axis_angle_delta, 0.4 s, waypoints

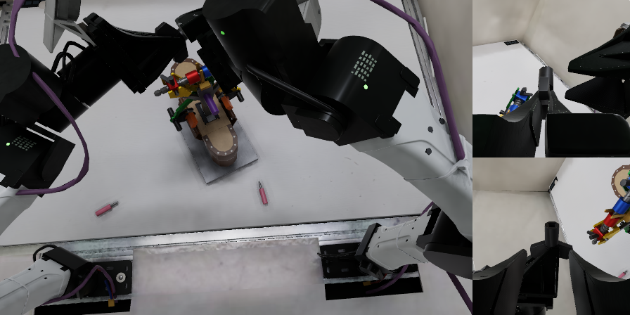R 287 5 412, 84 31 -44, -31 -38 -87, 50. L 298 46 390, 63 -77 12, -71 -50 49, 9. Camera -30 -28 804, 33 -1 -94, -7 -100 -1

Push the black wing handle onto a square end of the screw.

right position: -1.1 -0.8 0.4; rotation: -0.47 0.22 -0.86 1.5; gripper: 5.1
left position: 0.0 0.0 0.0; rotation: -0.51 -0.86 0.00 0.1; gripper: 0.0
